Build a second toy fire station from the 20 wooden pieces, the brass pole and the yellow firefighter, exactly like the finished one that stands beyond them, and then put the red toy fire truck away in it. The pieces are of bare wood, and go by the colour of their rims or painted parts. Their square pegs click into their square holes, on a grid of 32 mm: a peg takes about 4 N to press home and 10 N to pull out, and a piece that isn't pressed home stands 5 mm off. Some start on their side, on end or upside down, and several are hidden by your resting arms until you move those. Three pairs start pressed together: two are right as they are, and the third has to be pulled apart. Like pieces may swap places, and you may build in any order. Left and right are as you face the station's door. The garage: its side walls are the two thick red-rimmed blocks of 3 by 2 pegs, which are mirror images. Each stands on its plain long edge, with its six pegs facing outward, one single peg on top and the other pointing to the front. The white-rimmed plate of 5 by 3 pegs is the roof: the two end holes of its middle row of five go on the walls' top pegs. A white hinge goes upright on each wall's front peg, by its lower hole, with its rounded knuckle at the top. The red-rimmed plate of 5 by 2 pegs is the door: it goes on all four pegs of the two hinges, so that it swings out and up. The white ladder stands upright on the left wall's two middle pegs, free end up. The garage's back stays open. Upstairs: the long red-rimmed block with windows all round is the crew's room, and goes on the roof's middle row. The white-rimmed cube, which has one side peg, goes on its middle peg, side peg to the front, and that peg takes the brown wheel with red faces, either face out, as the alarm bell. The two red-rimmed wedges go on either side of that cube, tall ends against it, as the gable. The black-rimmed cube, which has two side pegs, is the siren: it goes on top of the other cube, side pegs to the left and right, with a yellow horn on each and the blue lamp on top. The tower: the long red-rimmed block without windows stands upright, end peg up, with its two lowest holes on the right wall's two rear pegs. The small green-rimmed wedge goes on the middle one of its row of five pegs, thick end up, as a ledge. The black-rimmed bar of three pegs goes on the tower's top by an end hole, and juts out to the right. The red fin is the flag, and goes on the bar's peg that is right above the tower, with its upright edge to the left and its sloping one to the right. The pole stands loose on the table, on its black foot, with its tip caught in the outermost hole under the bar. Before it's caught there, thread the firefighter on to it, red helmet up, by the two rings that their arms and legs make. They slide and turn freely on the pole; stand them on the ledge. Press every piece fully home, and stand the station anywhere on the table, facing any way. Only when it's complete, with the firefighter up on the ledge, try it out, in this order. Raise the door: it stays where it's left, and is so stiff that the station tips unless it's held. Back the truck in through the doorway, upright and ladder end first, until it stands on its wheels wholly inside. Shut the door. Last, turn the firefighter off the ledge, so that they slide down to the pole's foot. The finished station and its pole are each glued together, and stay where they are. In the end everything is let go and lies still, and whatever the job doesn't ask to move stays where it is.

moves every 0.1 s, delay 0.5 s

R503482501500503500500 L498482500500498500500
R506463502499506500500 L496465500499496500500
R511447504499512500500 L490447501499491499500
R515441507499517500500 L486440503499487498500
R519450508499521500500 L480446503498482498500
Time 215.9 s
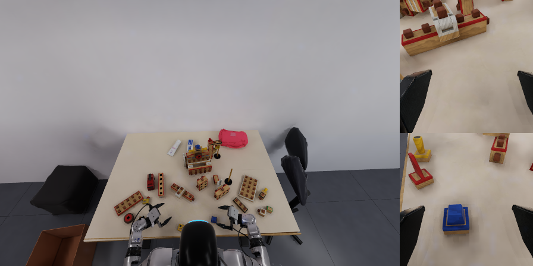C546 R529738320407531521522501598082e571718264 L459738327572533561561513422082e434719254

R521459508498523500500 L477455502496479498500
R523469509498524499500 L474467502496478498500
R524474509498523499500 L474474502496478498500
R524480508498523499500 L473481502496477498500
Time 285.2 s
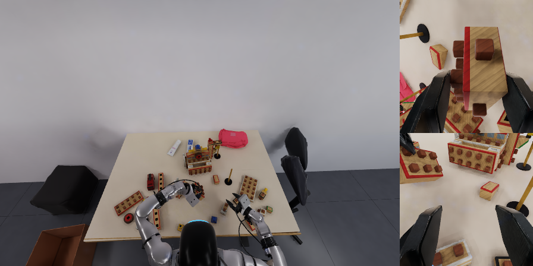C546 R546719339436526572575501566050e580701261 L502725346555580522429559463043e443685307

L496504492512515512490
L496505492512516512490
L495505493513516512490
L495506493513516512490
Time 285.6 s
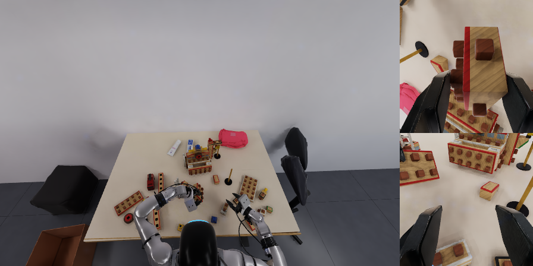C546 R546719339436526572575501566050e580701261 L502726342549584524416552488043e442685306

L496506493513515512490
L497507494513515512490
L496508495513515512490
L497510495513516512490
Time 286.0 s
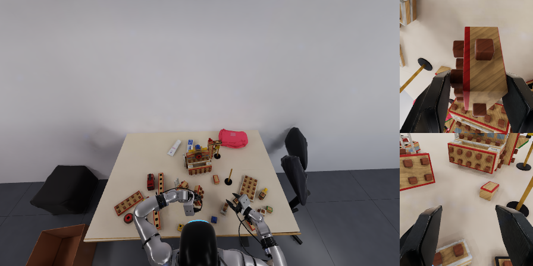C546 R546719339436526572575501566050e580701261 L501727338542587527409540512043e442683306

L498512496512516512490
L498513498511514511490
L498510500508509508490
L498509501505504504490
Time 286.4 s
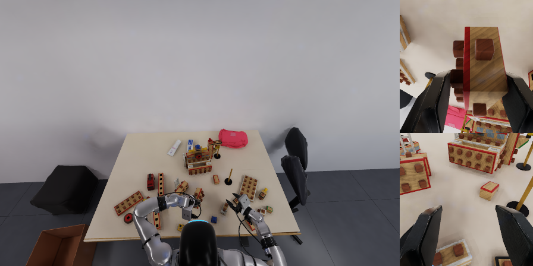C546 R546719339436526572575501566050e580701261 L500729335535588532409523535043e443682306

L499510501502502502490
L499511501
L499510502502501501490
L499510502
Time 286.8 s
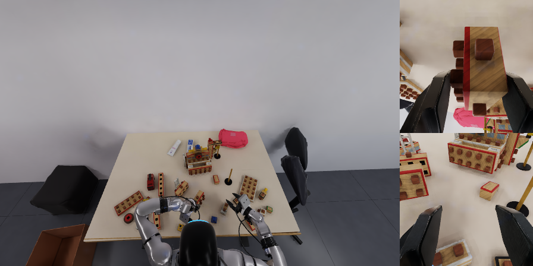C546 R546719339436526572575501566050e580701261 L500733333530588537415507552043e444683307

L500509503502500501490
L500506502
L500503502
L499502502
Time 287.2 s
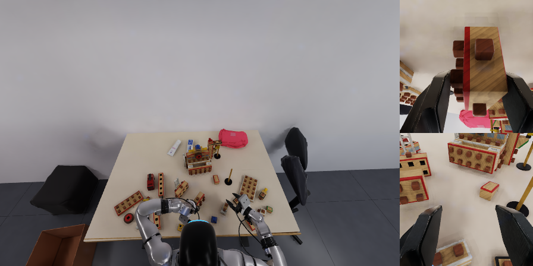C546 R546719339436526572575501566050e580701261 L499736332529587539418501557043e444684307

L499502502
L499502502
L499502502
L499502502
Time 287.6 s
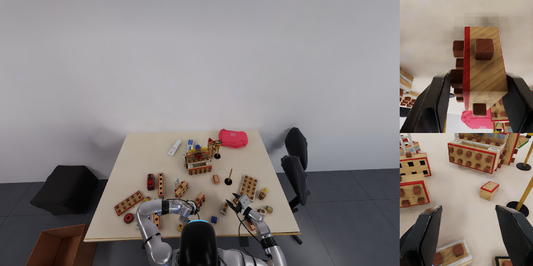C546 R546719339436526572575501566050e580701261 L499738332529587540419500559043e444686308

hold
hold
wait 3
L501501503
L502502505500499499490
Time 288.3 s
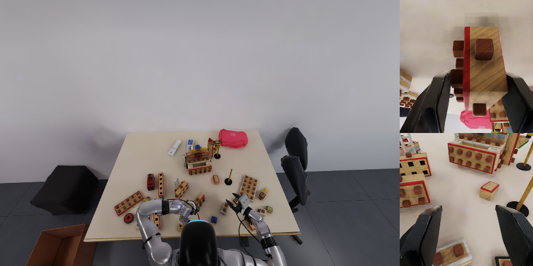C546 R546719339436526572575501566050e580701261 L499739332528587540419500558043e444686308

L502503506
L501503504
L501503502
L500503501
L500503500
hold
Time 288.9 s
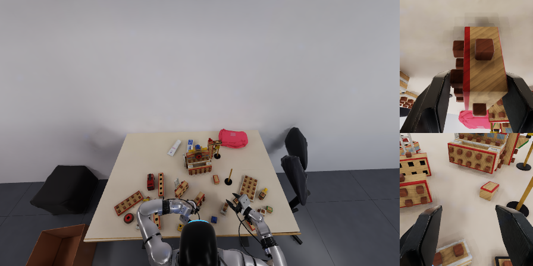C546 R546719339436526572575501566050e580701261 L499739334528587541418500557043e445686308

hold
hold
hold
L501500500
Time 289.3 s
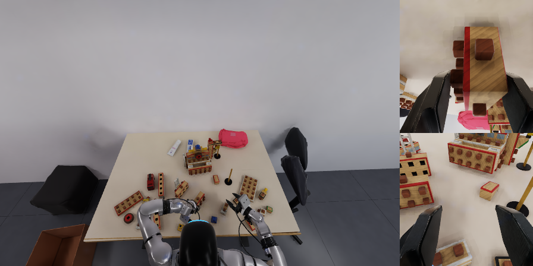C546 R546719339436526572575501566050e580701261 L500741334528587541418500557043e445687308

hold
hold
hold
hold
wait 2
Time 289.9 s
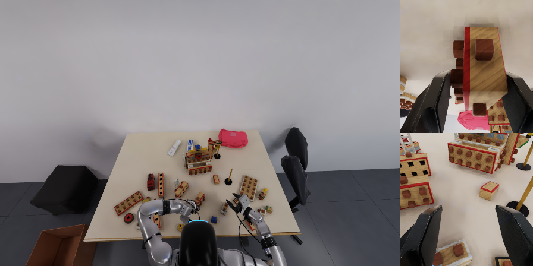C546 R546719339436526572575501566050e580701261 L500741334529587541418500557043e445688308

hold
L501501500
hold
L500502500
L499502500
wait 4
L500501500500500499521
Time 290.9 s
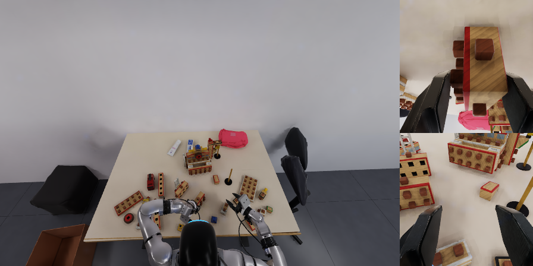C546 R546719339436526572575501566050e580701261 L500741334529587541418500557043e446688308

L500501500500500499521
L500500500500500500518
hold
hold
hold
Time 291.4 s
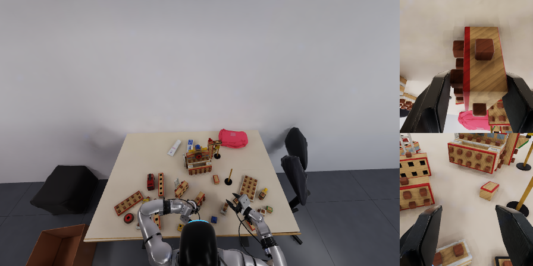C546 R546719339436526572575501566050e580701261 L500741334529587541418500557043e445688308

hold
L498496498
L497493496
L496488493
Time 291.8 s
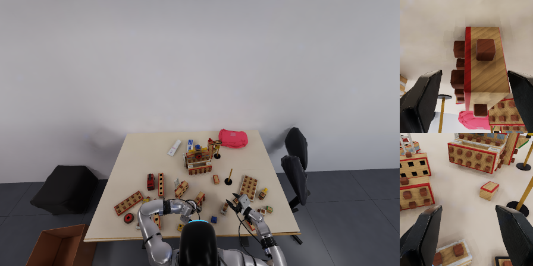C546 R546719339436526572575501566050e580701261 L500742334530586541418501557063e445688308

L496486491
L495483490
L495481488
L497487491
L499495494
L501500497
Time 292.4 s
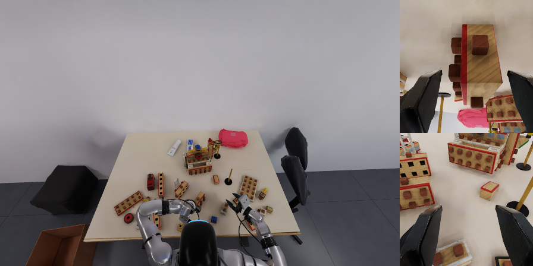C546 R546719339436526572575501566050e580701261 L499739334529586542418500557063e444686307

hold
hold
R504502502499506500500 L506486497500498494500
R509504504497512500500 L513472495500496488500
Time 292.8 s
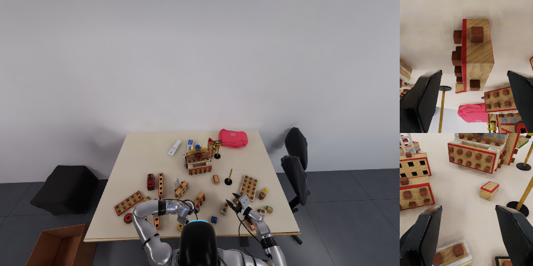C546 R546719339436526572575501566050e580701261 L497734331529586542418500557063e442683306

R507503503497510500500 L511476496500497490500
R512505506497512501505 L515476499500496487500
R518509508496517501505 L520473502501494483500
R515508506497514501500 L517477503501495486500
R517509506496515500500 L517476503500495485500
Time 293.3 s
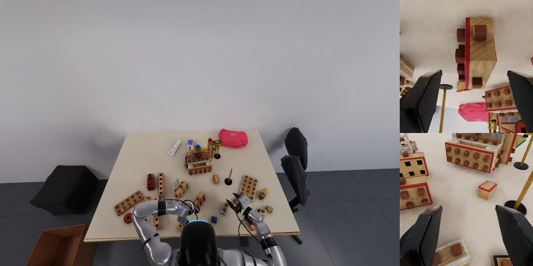C546 R546719339437526573576500565050e580701261 L497733331530586542418501557063e441683305

R522511508495517500500 L518473504500494482500
R527514510494521501506 L521466506500492477500
R530516510494523501506 L519465507499491477500
R531518509493523500500 L516465508498491477500
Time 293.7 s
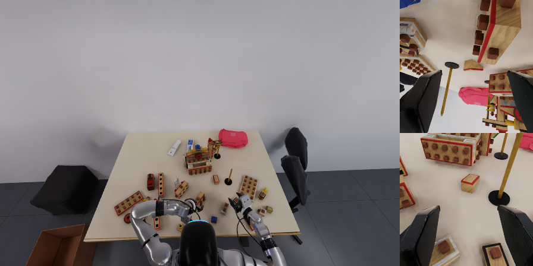C546 R551721342452530582587502550054e580701260 L503722331542579545416515552063e440681304

R531518508493523500500 L513465509498491477500
R531517508493523500500 L509466509498491477500
R530518508493523501500 L507465510498491477500e499510500
R530519509493523500500 L503465511497490477500e498510499
